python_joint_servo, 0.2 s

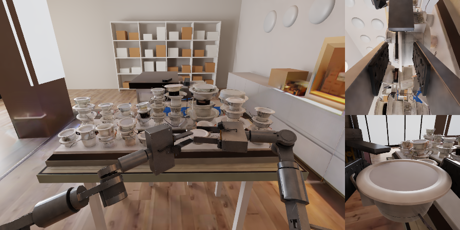R joints 153 -89 -75 -60 71 93 -59, 640 -102 161, 25 97 -8, 97 -25 0, 84. L joints -131 -84 156 -101 8 26 39, 616 -62 159, 56 -83 4, -3 -7 -100, 26. Torso joints 57. Base. Camera 47 3 487, 93 0 -38, 0 -100 -1
right.servo_j([2.664, -1.559, -1.313, -1.041, 1.248, 1.627, -1.036])
right.gripper.move(0.084)
left.servo_j([-2.293, -1.458, 2.730, -1.767, 0.148, 0.451, 0.681])
left.gripper.move(0.026)
torso.move(0.057)
base.move(0.000, 0.000, 0.000)

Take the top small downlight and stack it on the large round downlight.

right.servo_j([2.664, -1.555, -1.312, -1.041, 1.251, 1.637, -1.035])
right.gripper.move(0.044)
left.servo_j([-2.291, -1.451, 2.730, -1.784, 0.148, 0.455, 0.681])
base.move(0.000, 0.000, 0.001)
